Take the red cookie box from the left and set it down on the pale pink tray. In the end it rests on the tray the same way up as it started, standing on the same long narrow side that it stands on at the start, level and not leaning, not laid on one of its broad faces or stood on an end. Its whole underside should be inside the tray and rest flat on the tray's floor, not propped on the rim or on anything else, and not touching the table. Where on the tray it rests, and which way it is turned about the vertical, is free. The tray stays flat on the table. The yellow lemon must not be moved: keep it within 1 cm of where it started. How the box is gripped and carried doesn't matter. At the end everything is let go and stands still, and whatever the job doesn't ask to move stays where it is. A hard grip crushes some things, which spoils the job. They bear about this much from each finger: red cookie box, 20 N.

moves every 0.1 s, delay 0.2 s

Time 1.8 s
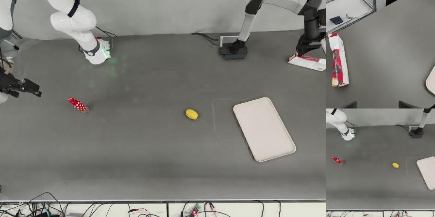C570 R691702402552577462443498418074

R496508503503499504500
R498503503
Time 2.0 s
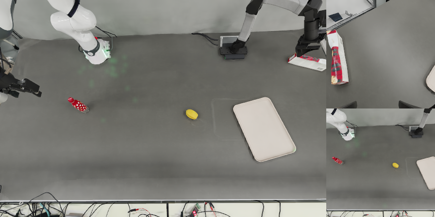C570 R690704402549579464443498418074

hold
hold
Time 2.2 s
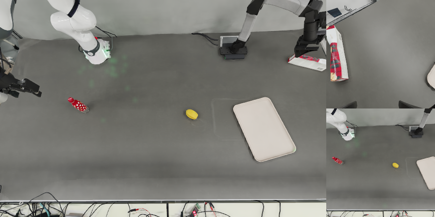C570 R690706403547581465443498418074

hold
hold
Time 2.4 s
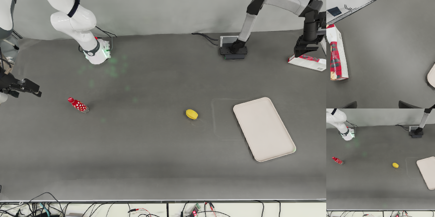C570 R689706403547581466443498418074

hold
R518501498499499496500
R535503496498497493500
R556512501498494491500
R572519505498492490500
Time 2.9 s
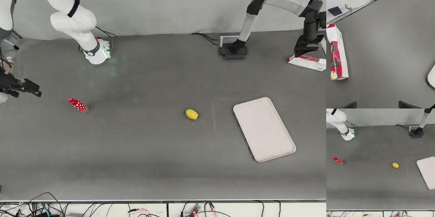C570 R690706403547582466444498417074

R579524513499492489500
R580526517500492489500
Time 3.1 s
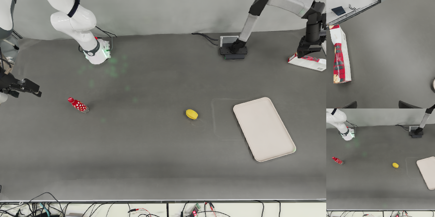C570 R695708404549581468447498415074

R576526522500493488500
R574526525501494488500
